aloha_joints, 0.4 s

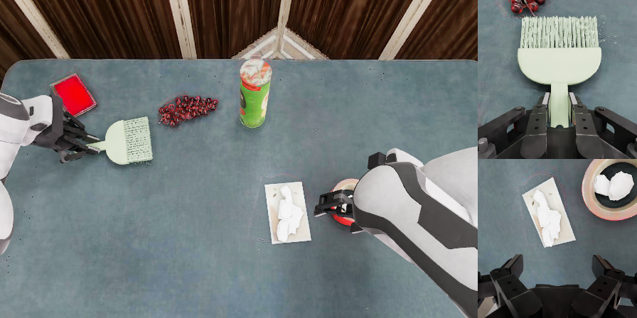R joints 10 -14 -7 -158 35 138 -58, 366 -164 149, -4 41 -91, -21 -90 -39, 85. L joints 17 31 11 -117 -49 128 93, 529 424 38, 14 -50 -85, -96 -29 1, 21. Camera 204 20 859, 36 3 -93, 9 -100 0
[0.297, 0.541, 0.194, -2.038, -0.857, 2.235, 1.621, 0.25, 0.174, -0.241, -0.126, -2.760, 0.603, 2.408, -1.004, 1.00]

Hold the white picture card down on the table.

[0.304, 0.569, 0.182, -2.033, -0.881, 2.259, 1.645, 0.05, 0.175, -0.245, -0.130, -2.759, 0.598, 2.404, -1.002, 1.00]
